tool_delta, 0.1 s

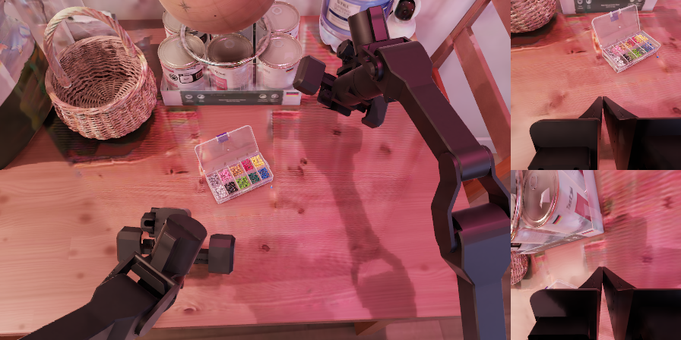R 129 681 515, -39 85 35, 87 47 -16, 0. L -122 723 264, 6 69 72, 100 0 -9, 1. Camera 788, 0 88 47, 100 0 0

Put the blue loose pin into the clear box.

R404478540477485465500 L500500500500500500499
